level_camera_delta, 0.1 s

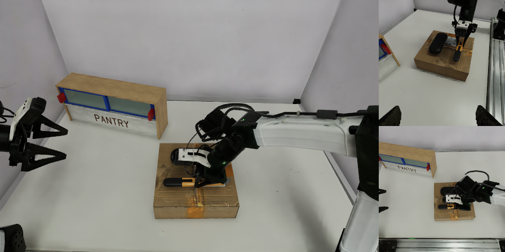R 36 571 397, -48 88 -4, 0 -4 -100, 25. L -293 404 380, 86 43 29, 32 -1 -95, 82. Camera 678, 1 67 74, 100 -2 0

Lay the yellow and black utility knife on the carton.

R493501509505500505482 L500500500500500500501
